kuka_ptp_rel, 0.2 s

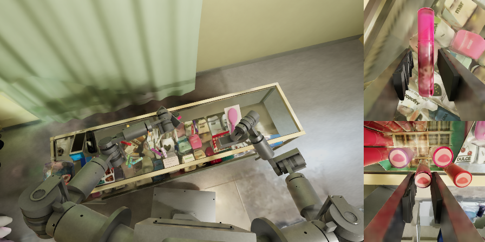R joints 144 -72 -126 -82 39 122 29, 427 -220 85, 0 1 -100, 35 -94 -1, 15. L joints 34 84 -21 -56 -42 72 -24, 599 106 17, 26 -22 -94, -64 -77 0, 26. Camera 79 51 1272, 38 1 -92, 7 -100 2

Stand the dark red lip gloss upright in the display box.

R: PTP_REL {A1 -0.13, A2 0.02, A3 -0.10, A4 0.18, A5 -0.08, A6 -0.28, A7 -0.07}
R: GRIP(0.0)
L: GRIP(24.3)
